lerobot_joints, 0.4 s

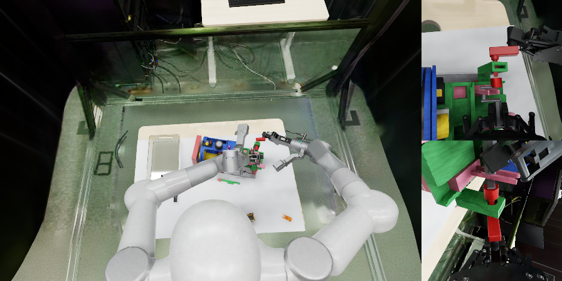R joints 63 55 -101 -56 -40 -35 -31, 557 -264 158, 56 72 -41, 11 43 90, 12. L joints -58 1 83 -74 -119 16 47, 459 -202 146, 38 -51 -77, -23 -86 45, 12. Camera 30 4 1229, 43 -1 -90, -6 -100 -2
{"right_j1.pos": 63.4, "right_j2.pos": 54.9, "right_j3.pos": -101.1, "right_j4.pos": -56.4, "right_j5.pos": -40.0, "right_j6.pos": -34.7, "right_j7.pos": -31.3, "right_grip.pos": 17, "left_j1.pos": -58.3, "left_j2.pos": 1.4, "left_j3.pos": 83.0, "left_j4.pos": -74.0, "left_j5.pos": -119.3, "left_j6.pos": 16.5, "left_j7.pos": 47.1, "left_grip.pos": 17}

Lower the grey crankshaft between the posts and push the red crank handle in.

{"right_j1.pos": 63.1, "right_j2.pos": 56.5, "right_j3.pos": -101.3, "right_j4.pos": -59.4, "right_j5.pos": -40.0, "right_j6.pos": -33.4, "right_j7.pos": -30.6, "right_grip.pos": 0, "left_j1.pos": -58.3, "left_j2.pos": 1.4, "left_j3.pos": 83.0, "left_j4.pos": -74.0, "left_j5.pos": -119.3, "left_j6.pos": 16.5, "left_j7.pos": 47.1, "left_grip.pos": 0}
